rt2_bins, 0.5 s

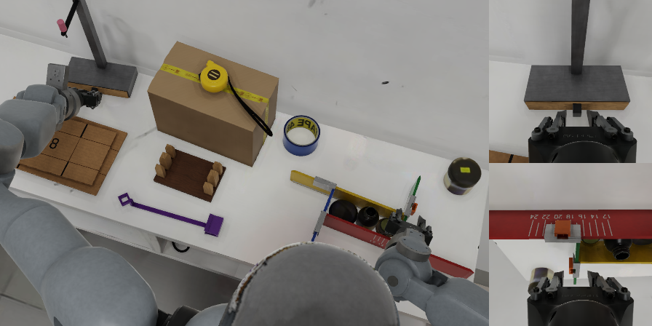R 487 -160 92, 71 -4 -71, 6 100 0, 40. L 572 668 21, 64 10 -77, 16 -99 1, 34. Camera -80 18 1300, 42 15 -90, 34 -94 0

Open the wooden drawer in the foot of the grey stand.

0 128 128 128 128 128 128 155 128 128 128 129 128 127 255
